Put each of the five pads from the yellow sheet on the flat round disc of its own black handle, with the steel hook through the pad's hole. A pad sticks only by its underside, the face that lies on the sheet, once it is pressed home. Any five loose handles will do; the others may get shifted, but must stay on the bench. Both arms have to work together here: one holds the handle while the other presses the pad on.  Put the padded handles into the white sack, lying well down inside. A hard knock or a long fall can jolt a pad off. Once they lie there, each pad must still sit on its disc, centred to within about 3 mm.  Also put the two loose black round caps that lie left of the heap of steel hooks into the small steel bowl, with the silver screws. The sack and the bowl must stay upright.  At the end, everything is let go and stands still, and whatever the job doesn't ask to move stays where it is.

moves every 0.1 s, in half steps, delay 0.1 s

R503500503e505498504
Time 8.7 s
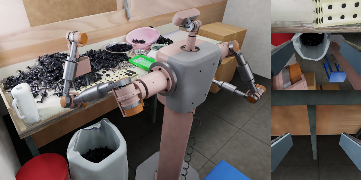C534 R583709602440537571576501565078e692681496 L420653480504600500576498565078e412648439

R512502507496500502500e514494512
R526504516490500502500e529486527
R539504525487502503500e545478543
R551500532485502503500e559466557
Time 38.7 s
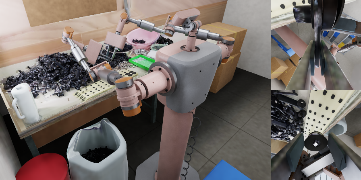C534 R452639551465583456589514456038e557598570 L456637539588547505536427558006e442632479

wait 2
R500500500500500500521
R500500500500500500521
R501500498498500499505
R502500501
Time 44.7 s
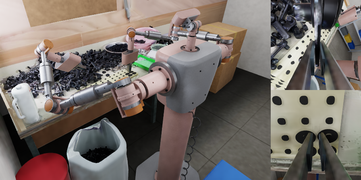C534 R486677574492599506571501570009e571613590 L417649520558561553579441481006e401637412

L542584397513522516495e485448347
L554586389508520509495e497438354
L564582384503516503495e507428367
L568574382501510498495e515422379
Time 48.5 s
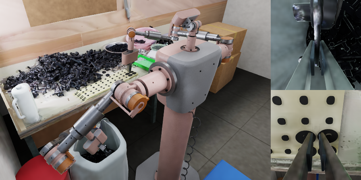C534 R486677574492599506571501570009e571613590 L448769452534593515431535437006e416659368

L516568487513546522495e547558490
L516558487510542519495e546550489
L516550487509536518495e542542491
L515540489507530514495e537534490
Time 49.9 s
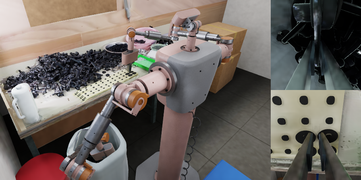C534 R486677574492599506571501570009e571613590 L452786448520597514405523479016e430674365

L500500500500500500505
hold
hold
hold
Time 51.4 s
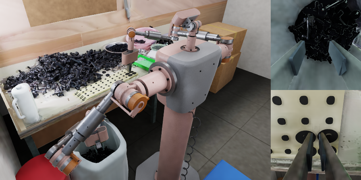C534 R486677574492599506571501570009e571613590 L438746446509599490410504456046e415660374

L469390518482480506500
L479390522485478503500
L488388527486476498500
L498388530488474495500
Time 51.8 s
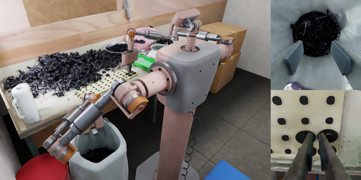C534 R486677574492599506571501570009e571613590 L434725448510598480418497443046e410657383

L506388534491474492500
L506390534491474492500
L506390534491472492500
L507390532491472492500
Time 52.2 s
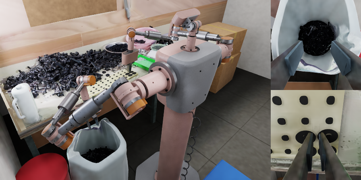C534 R486677574492599506571501570009e571613590 L436700455521594475435495425046e405650397

L505390531491474492500e475446552
L507390532491474492500e476440550
L505388531491472492500
L505388531491472492500
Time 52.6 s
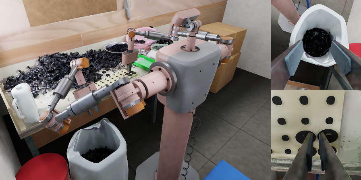C534 R486677574492599506571501570009e571613590 L437680460531591473450492414046e401641405

L507390532491474492500
L505436519495486496500
L499480507
hold
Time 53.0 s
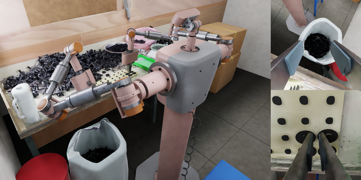C534 R486677574492599506571501570009e571613590 L438665465537589474461490409046e399634411

hold
R497510503501494498500
R495522506501488498500
R498522506501492498500
R500518503
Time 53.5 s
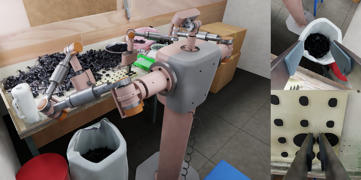C534 R486680576493599507567500574009e570614590 L438665464537589474461490409046e399634411

R500510500
hold
R500502500500500500514
R500502500500500500514
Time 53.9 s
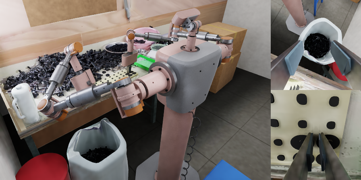C534 R485681576492599507567500574019e570615589 L438665464537589474461490409046e399634411

hold
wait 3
R500494500
R500484500
R500476500
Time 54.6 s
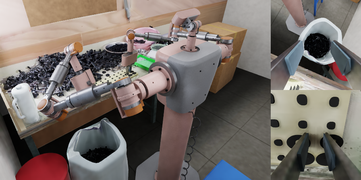C534 R485681576493599507567500574022e570614589 L438665464537589474461490409046e399634411

R500472500
R491480492500502500522
R484488484501504498523
R483492480501504498505
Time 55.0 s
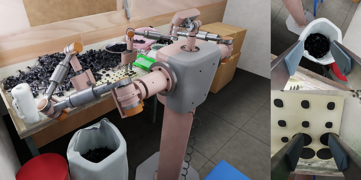C534 R484677574494600507568499573045e568612587 L438665464537589474461490409046e399634411

R483492480501504498500
R490494487
R493502489500502500500
R492508491501504498500
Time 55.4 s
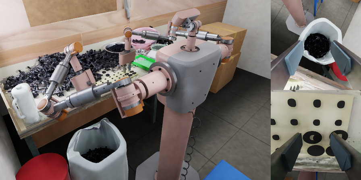C534 R482676571494600508570498572045e565611584 L438665464537589474461490409046e399634411

R492506494
R497508495
R498510499
R500512500
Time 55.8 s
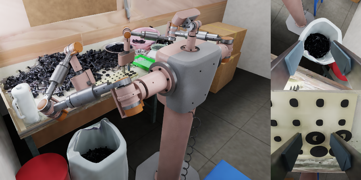C534 R481678570495600509570497571045e564611582 L438665464537589474461490409046e399634411

R500512500
R500510500
R500504500
hold
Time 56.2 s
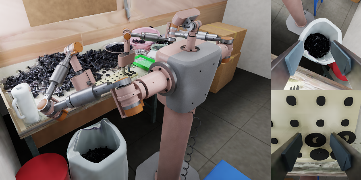C534 R481679570495600509570497571045e564612582 L438665464537589474461490409046e399634412

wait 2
L499502504499498502500e500502503
L491508516499492507500e502506510
L481516531501486514500e505510519
L474522546502478523500e507512529
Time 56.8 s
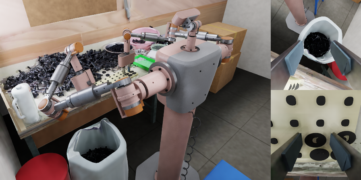C534 R481679570495600509570497571045e564612582 L436667468533591476467487407046e400635414

L468524560502472528500e509514539
L462524570504468532500e513518547
L457522579507462535500e517520551
L458516585510458537500e520520556
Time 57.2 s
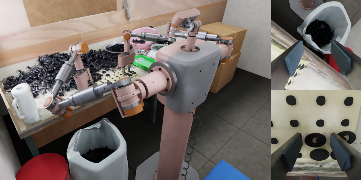C534 R481679570495600509570497571045e564612582 L427672482516598485496485401046e403638423

L457510589513454537500e524520559
L457502592518452538500e525518560
L459492589520452535500e528516560
L465484585523454532500e529516559
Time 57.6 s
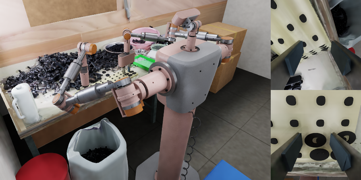C534 R481679570495600509570497571045e564612582 L418673501491600498535502406046e408642435

L469478581524456531500e532514555
L475472573525460529500e532512553
L480470564525464523500e530510546
L485470552523468519500e526508540
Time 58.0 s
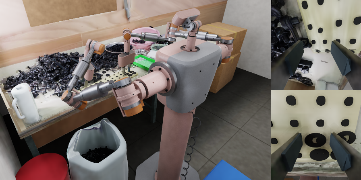C534 R481679570495600509570497571045e564612582 L411667517467594511561530427046e414645446

L489474541520474517500e523506532
L493480530514482512500e516504524
L496488517508490506500e510500513
L500494506e503500505
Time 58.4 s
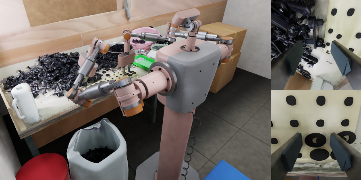C534 R481679570495600509570497571045e564612582 L409663523458590514567541438046e417646451

hold
hold
hold
hold
L493510502498498499469
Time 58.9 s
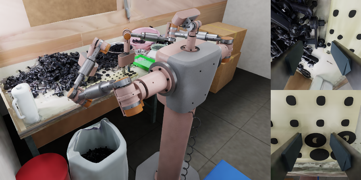C534 R481679570495600509570497571045e564612582 L409663523458590514567541438046e417646451

L488522505498498499469
L488526505500498497488
L488526505498498496500
L492514504
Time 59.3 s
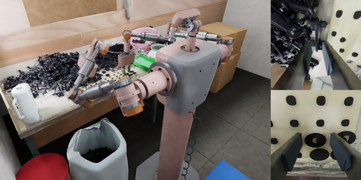C534 R481679570495600509570497571045e564612582 L407667524460591513568539438017e417647451

L492514504498498499500
L489522504498498499500
L489526504497498497500
L488524505
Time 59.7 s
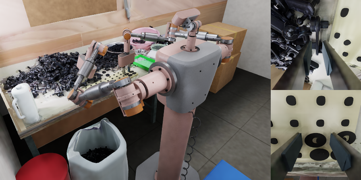C534 R481679570495600509570497571045e564612582 L405671525461591512569538439017e418648450

L489524504
L490524502
L489524501
L489524501
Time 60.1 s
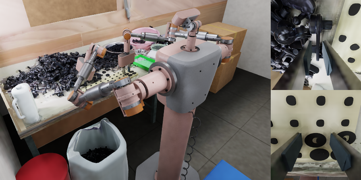C534 R481679570495600509570497571045e564612582 L403676526461591512570538439017e418649449

L490524502
L490524502
L493514502498498499484
L496510502498498499485
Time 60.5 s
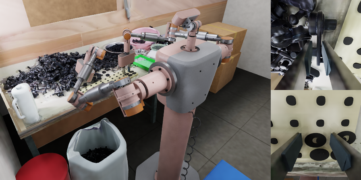C534 R481679570495600509570497571045e564612582 L402679527461591512569537438007e418650448

L500500500500500500504
L500500500500500500500
L491516498
L496506499
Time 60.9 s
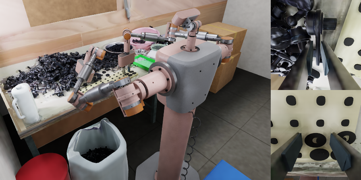C534 R481679570495600509570497571045e564612582 L402679527461591511570537438012e418651448

hold
hold
L500500500500500500489
L500500500500500500489
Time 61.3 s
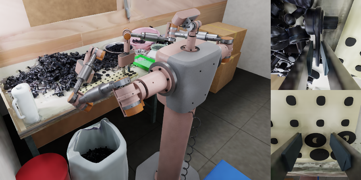C534 R481679570495600509570497571045e564612582 L402679527461591511570537438007e418651448

L500500500500500500494
L500500500500500500494
L500500500500500500494
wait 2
L504482498
